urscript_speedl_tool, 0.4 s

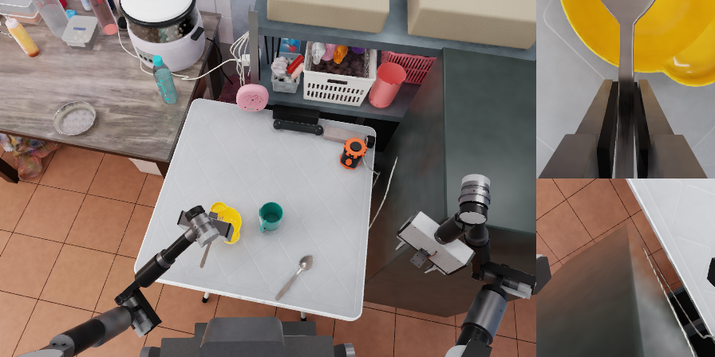R 400 986 255, -5 100 -4, -74 -1 68, 82. L -163 1205 390, 4 99 14, 97 0 -26, 7. Camera 1313, 1 90 44, 100 -2 0

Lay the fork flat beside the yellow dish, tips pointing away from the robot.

speedl(in_tool([0.000, 0.000, 0.000, 0.00, 0.00, 0.00]), a=5) # right
rq_move(1) # right
speedl(in_tool([0.126, -0.221, 0.106, 0.02, -0.02, -0.18]), a=5) # left
rq_move(255) # left
